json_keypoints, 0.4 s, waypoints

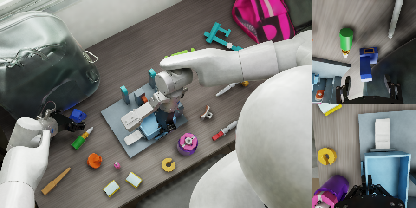R 312 20 53, -16 24 -96, 99 5 -16, 3. L 474 246 87, 26 -43 -87, 85 52 0, 69. Camera 52 198 1220, 27 -16 -95, -51 -86 0
{"right": {"points": [331.9, -8.5, 167.8, 300.8, 19.4, 54.7, 323.8, 20.4, 51.0]}, "left": {"points": [443.0, 297.5, 191.0, 512.2, 269.6, 87.0, 436.0, 223.1, 87.0]}}

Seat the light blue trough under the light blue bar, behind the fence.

{"right": {"points": [311.7, -9.6, 158.7, 297.3, 18.8, 42.5, 317.3, 19.6, 42.0]}, "left": {"points": [443.0, 297.5, 191.2, 512.2, 269.6, 87.2, 436.1, 223.2, 87.2]}}
